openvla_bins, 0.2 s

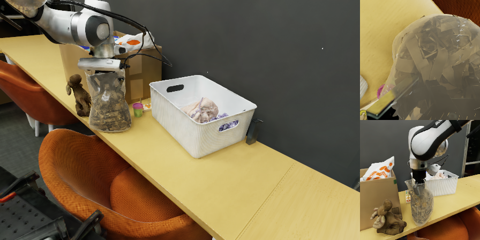R -288 -92 890, -6 85 53, -100 -4 -6, 31. Camera 544, 7 -85 -53

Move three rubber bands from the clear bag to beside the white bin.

130 105 114 128 128 128 75
